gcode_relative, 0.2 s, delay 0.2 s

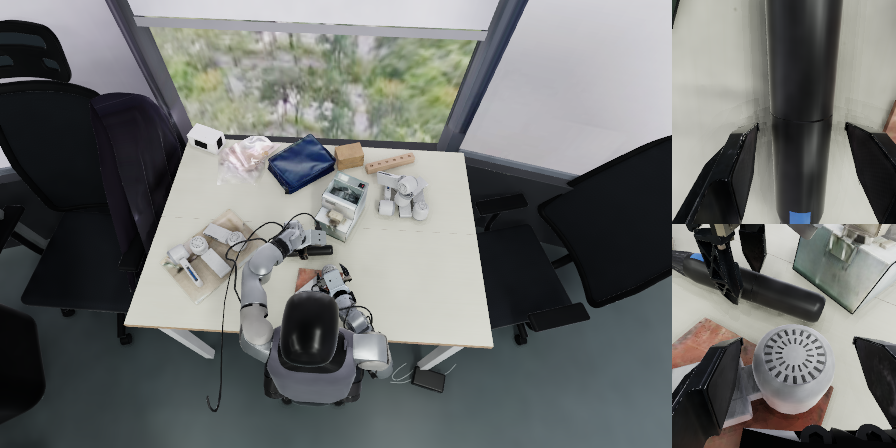R 275 -24 68, 86 33 -39, 42 -89 16, 71. L 362 68 25, 7 -14 -99, -99 -11 -6, 52. Camera -177 -44 1176, 49 1 -87, 6 -100 2

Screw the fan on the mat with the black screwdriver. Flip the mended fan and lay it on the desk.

T1 G91 G1 X0.4 Y0.3 Z-2.0 A0.0 B0.0 C0.0 S70.1
T2 G91 G1 X-0.3 Y0.1 Z-0.5 A0.0 B0.0 C0.0 S51.6
